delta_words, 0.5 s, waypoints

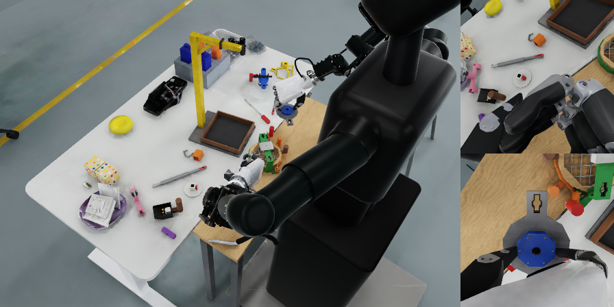R 213 1011 1015, 0 100 0, -99 0 -12, 43, tips -15 113 193, -15 181 201, -26 128 150, -48 134 143, -69 139 137. L 18 953 690, -46 72 51, 88 31 35, 33, tips 57 128 192, 60 184 201, 60 135 146, 80 139 136, 101 145 128. Camera 1143, 0 78 62, 100 0 0

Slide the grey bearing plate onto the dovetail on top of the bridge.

R left 95 down 2 near 96 ccw 2 close 43t500500500 L right 0 open 4t500500500
